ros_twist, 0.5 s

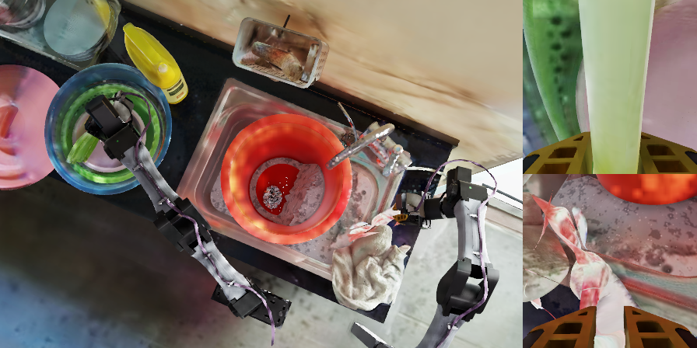R 381 -44 218, -35 68 -65, 92 36 -12, 12. L 270 800 280, 5 65 -76, -8 -76 -65, 21. Camera 141 263 1675, 13 5 -99, 40 -92 0

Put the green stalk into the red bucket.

right_twist: {linear: {x: 0.021, y: -0.020, z: 0.079}, angular: {x: 0.02, y: -0.08, z: -0.14}}
right_gripper: {position: 0.000}
left_twist: {linear: {x: -0.029, y: -0.062, z: 0.121}, angular: {x: -0.01, y: 0.00, z: 0.00}}
left_gripper: {position: 0.010}
